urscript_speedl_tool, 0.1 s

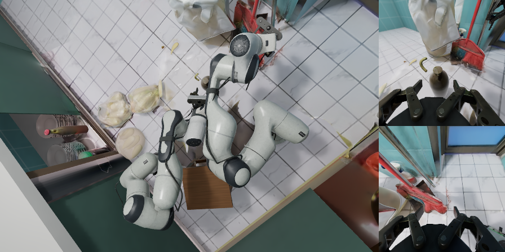R 92 986 357, 31 90 31, 71 0 -71, 85. L -201 1051 165, 5 61 79, 100 0 -7, 87. Camera 1289, -27 96 -4, 96 27 0

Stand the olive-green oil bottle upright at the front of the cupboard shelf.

speedl(in_tool([0.000, 0.000, 0.000, 0.00, 0.00, 0.00]), a=5) # right
rq_move(6) # right
speedl(in_tool([0.000, 0.000, 0.000, 0.00, 0.00, 0.00]), a=5) # left
rq_move(1) # left
